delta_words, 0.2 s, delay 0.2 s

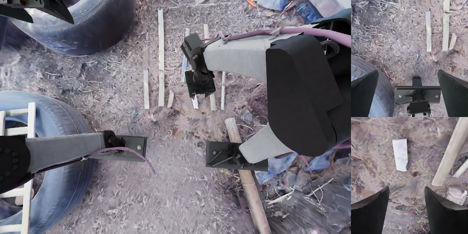R 80 552 183, 2 100 5, 98 -2 17, 50. L -272 218 248, 2 88 48, 100 1 -6, 87. Camera 639, -4 99 16, 100 4 0

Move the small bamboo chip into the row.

R left 7 down 18 near 5 tipnear 2 ccw 1 open 1
